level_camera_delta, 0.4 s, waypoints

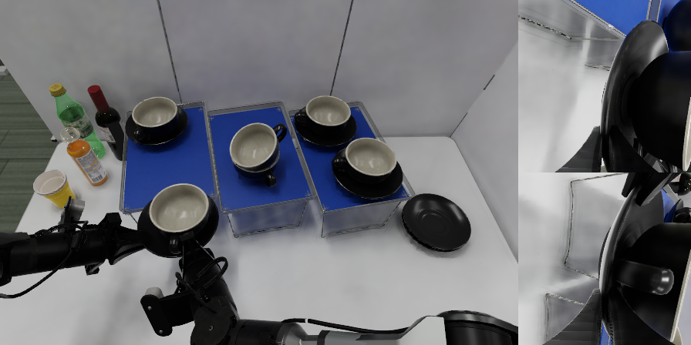R -119 548 247, -35 53 77, -22 -85 48, 4. L -216 550 272, 71 57 41, 50 -82 26, 5. Camera 732, 0 79 61, 100 0 0

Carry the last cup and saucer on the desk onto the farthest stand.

R480488590500492501496 L481488590497490500495
